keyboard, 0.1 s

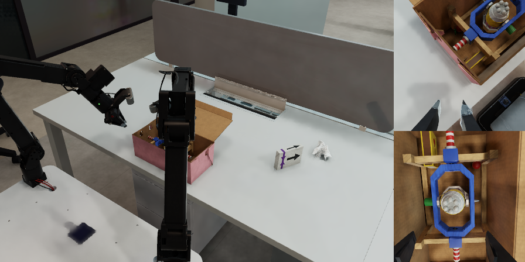R -80 716 1000, -23 96 18, 62 1 78, 69. L -261 704 1056, 53 84 13, 21 2 -98, 21. Camera 833, 0 57 82, 100 0 0

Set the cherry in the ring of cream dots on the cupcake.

L> a2 w2 q1
